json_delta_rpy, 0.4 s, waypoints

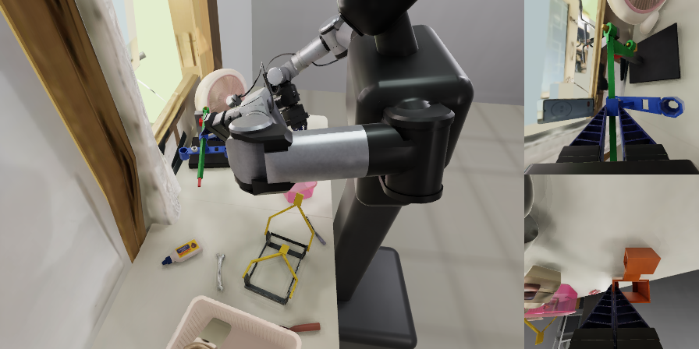R 148 -366 30, -39 42 -82, -73 -69 0, 4. L 484 -110 220, 72 -37 -59, -67 -15 -73, 22. Camera 215 637 828, 8 -70 -71, -99 -12 1

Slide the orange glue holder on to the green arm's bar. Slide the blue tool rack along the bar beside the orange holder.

{"right": {"position": {"x": 9.9, "y": 20.1, "z": 45.5}, "rotation": {"roll": 0.3, "pitch": -5.1, "yaw": 2.7}, "grip": 0.00}, "left": {"position": {"x": -9.7, "y": 45.7, "z": 1.2}, "rotation": {"roll": 0.0, "pitch": 0.0, "yaw": 0.2}, "grip": 0.00}}
